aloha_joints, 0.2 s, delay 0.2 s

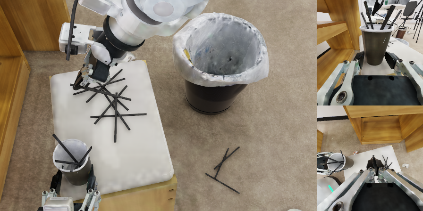R joints 81 70 -116 103 133 -22 -5, 533 10 546, 36 42 -83, 74 -67 -2, 3. L joints 81 -58 -30 -126 -24 19 24, 434 95 455, 75 -62 -23, -64 -77 0, 56. Camera 130 149 1138, 39 -33 -86, -64 -77 0
[1.420, -1.007, -0.525, -2.207, -0.427, 0.324, 0.412, 0.55, 1.405, 1.224, -2.025, 1.797, 2.323, -0.380, -0.095, 0.03]

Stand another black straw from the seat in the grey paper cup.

[1.420, -1.007, -0.525, -2.207, -0.427, 0.324, 0.412, 0.50, 1.416, 0.987, -1.969, 2.108, 2.119, 0.094, 0.013, 0.00]
